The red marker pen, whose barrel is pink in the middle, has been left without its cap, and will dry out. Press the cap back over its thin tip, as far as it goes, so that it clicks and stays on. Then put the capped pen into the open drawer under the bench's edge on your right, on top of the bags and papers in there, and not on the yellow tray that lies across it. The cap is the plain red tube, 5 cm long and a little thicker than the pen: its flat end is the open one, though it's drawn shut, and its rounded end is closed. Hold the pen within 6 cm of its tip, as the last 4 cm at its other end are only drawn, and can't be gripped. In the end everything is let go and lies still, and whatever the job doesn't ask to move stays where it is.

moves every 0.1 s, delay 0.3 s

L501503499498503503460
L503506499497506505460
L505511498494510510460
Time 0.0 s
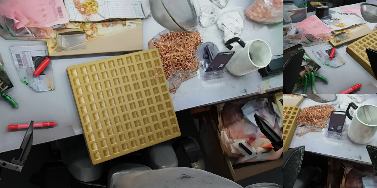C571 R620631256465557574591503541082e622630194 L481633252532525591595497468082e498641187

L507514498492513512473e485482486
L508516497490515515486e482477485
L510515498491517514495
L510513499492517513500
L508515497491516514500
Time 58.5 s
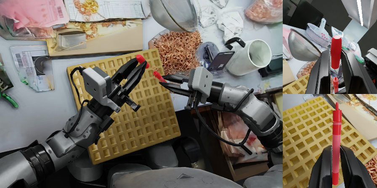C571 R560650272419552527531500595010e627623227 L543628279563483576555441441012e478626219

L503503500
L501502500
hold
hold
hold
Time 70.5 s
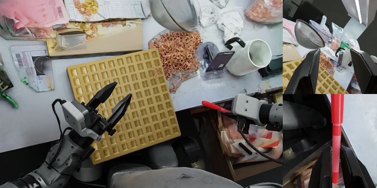C571 R611662254466594509525500597010e634594212 L534636265562482576555441441040e475623209

R521503497499499492491
R521503496499499492491
R521504495499499492491
R521504496499499493491
R521504496499499493491
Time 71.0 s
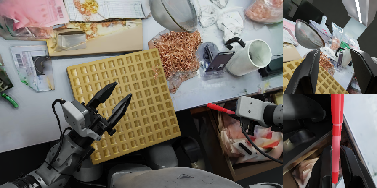C571 R617663253473596507524500597010e634594211 L534636265562482576555441441040e475623209

R516503496499500495491
R516503495498500495491
R518503496499500494491
R521505494498499493491
R522505493498499492491
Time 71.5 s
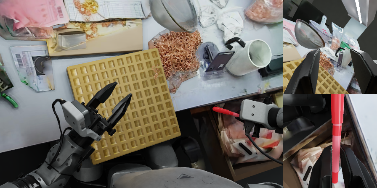C571 R623664251479598506523499597010e634593211 L534636265562482576555441441040e475623209

R522505493498499493491
R522505492497500493491
R522505492497500493491
R522506491497500492491
R517504493498499494491
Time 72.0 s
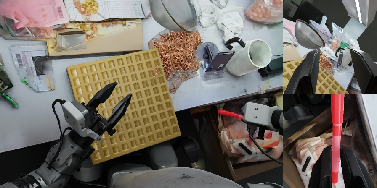C571 R630666250487599505521498598010e634593210 L534636265562482576555441441040e475623209

R517504493498499494491
R519504493498500494491
R522505492497500492491
R523505491497500492491
R523506490497499492491e501505498
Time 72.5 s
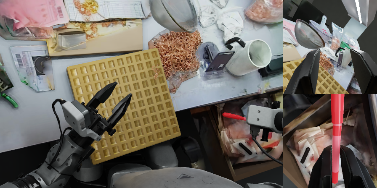C571 R635668248493600503520499598010e634594210 L534636265562482576555441441040e475623209

R523506490497499492491e501506497
R522506490497500492491
R523506488496500492491
R517504490496500494491
R515507491497500496491
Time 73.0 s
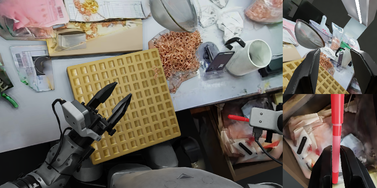C571 R642670246502600502519497598010e634595210 L534636265562482576555441441040e475623209

R514511491497500498491
R516515490497501498491
R517516488497501498491
R517516486496501497491
R517515487496500497491
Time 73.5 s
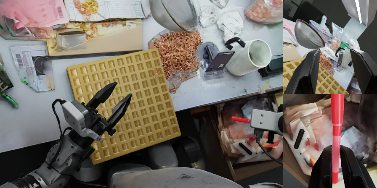C571 R646673246504600502518497598010e634599209 L534636265562482576555441441040e475623209

R516514488496500497491
R515513488497500498491
R512513489497500498491
R509513491497500498491
R507512492497500497491
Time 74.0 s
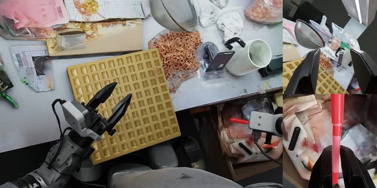C571 R650679244505600502519498598010e634606209 L534636265562482576555441441040e475623209

R507511491497500497491
R507510492497500497491
R507509493497501498491
R507508493497500498491
R507508492497500498491
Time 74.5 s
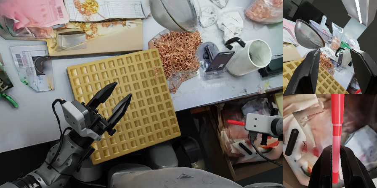C571 R650684243505600501518498598010e634610209 L534636265562482576555441441040e475623209

R506507492497500497491
R506507492498500497491
R507506493498500497491
R506505494
R507504494497501498491
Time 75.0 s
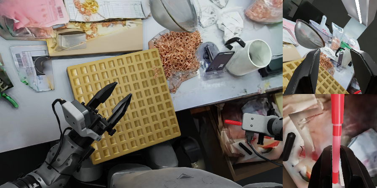C571 R650688243505600501518499598010e633613210 L534636265562482576555441441040e475623209

R506504493497500498491
R506505493497500498491
R506505492497500498491
R505505493
R506504492
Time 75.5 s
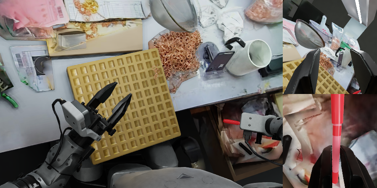C571 R651690244505600501518498598010e633615210 L534636265562482576555441441040e475623209

R506504493
R506504493
R505505494
R506504493
R506502493
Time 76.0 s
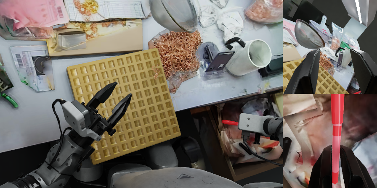C571 R651691243505600500519499598010e632617211 L534636265562482576555441441040e475623209

R506501493
R505500493
R505500493
R505500493
R506500494
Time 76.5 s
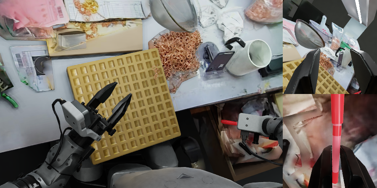C571 R651692243505600500519499598010e632617211 L534636265562482576555441441040e475623209

R506500494
R506500494
R506500493
R506500493
R506500493
R506500493
R506500493
R505500494
R504500496
R503500498
R502499499
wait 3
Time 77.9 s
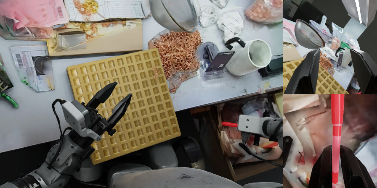C571 R652692242506600498519500598010e632617211 L534636265562482576555441441040e475623209

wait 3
R500501500
R500503501
R500504501
R499505501
R498506501
R498505502
R498505501
R498505501
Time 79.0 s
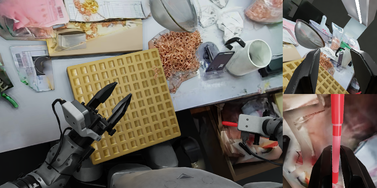C571 R652693242507600498519500598010e632618212 L534636265562482576555441441040e475623209

R498505502
R498505502
R498505501
R498505501
R498505501
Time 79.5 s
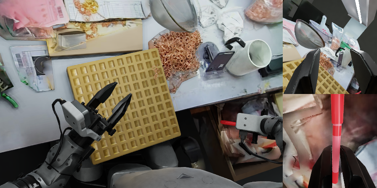C571 R652695243507600498519500598010e631620213 L534636265562482576555441441040e475623209

R498505501
R498506501
R498506501
R498505501
R498505500
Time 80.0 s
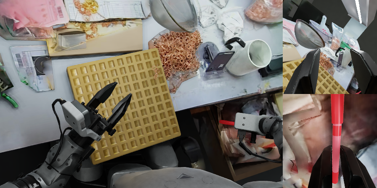C571 R652696244507600498519500598010e631621213 L534636265562482576555441441040e475623209

R500500500
R500500500
hold
hold
hold
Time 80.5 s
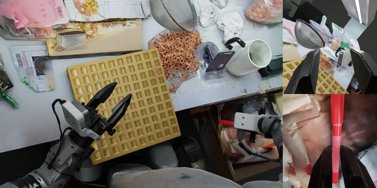C571 R652697244507600498518501598010e630621214 L534636265562482576555441441040e475623209

R500500500500501500519
R500501500500500500519
R500501501500500500515
R499502503
R498502503
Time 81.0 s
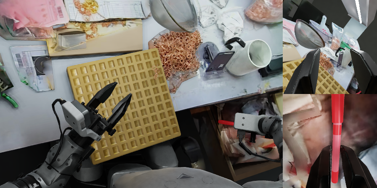C571 R652696243507600496518502598025e630621214 L534636265562482576555441441040e475623209

R497502502
R497502502
R497493502
R497484501
R497463502
R497446506
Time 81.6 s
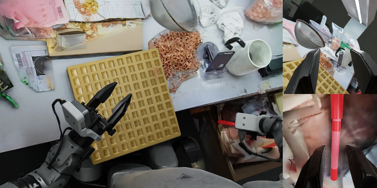C571 R653696243508600497518501598028e631618213 L534636265562482576555441441040e475623209

R495436509503500501500
R490435512504500503500
R489458513505500503500
R488481519506500504500
R491497516506501504500e501504497
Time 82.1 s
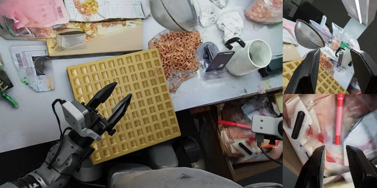C571 R655674239511599493518505598028e634604209 L534636265562482576555441441040e475623209

R498499506
hold
hold
hold
hold
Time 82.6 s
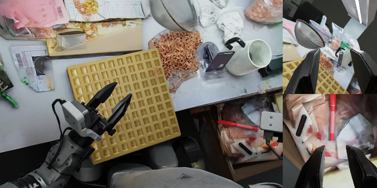C571 R652669244507600498518501598028e634596210 L534636265562482576555441441040e475623209

hold
hold
hold
hold
hold
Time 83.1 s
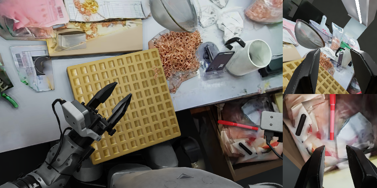C571 R652669244507600498519501598028e634597210 L534636265562482576555441441040e475623209

hold
hold
hold
hold
hold
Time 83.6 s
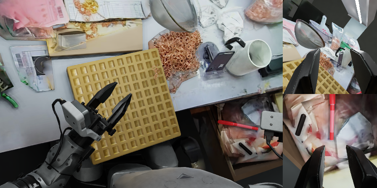C571 R652669244507600498519500598028e634597210 L534636265562482576555441441040e475623209

hold
hold
hold
hold
hold
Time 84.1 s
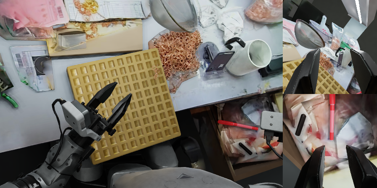C571 R652669244507600498519500598028e634597210 L534636265562482576555441441040e475623209

done
